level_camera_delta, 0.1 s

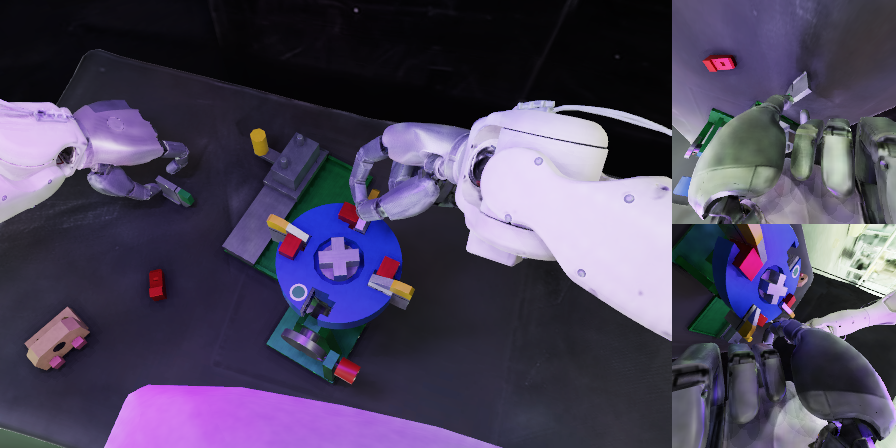R 20 547 259, -60 77 -22, -14 -38 -91, 0, tips -37 -91 190, -35 -94 190, -21 -75 99, -2 -79 92, 15 -87 82. L -249 721 382, 6 100 5, 55 -8 83, 23, tips -45 81 196, -43 112 197, -20 75 102, 0 77 96, 19 83 84. Camera 796, 0 92 40, 100 0 0

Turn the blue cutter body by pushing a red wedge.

R497503500500500500500t500500500l500500500 L500500500500500500502t500501500m500500500r500500500
